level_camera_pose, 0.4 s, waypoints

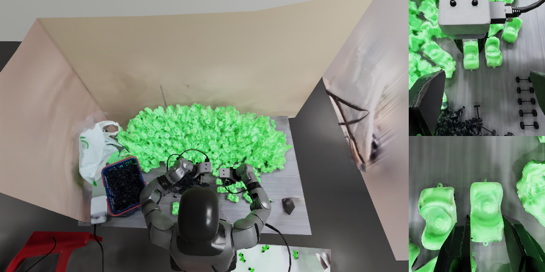R 108 1084 401, -53 85 -1, -1 0 100, 29. L 29 978 382, 71 71 -3, -3 -1 -100, 79. Camera 1100, 0 85 53, 100 -1 0
R527771350447585499499500600029 L507744346571571497497499400079

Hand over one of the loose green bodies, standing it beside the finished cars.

R527772350448586499499500600000 L507744346571570498498499400080
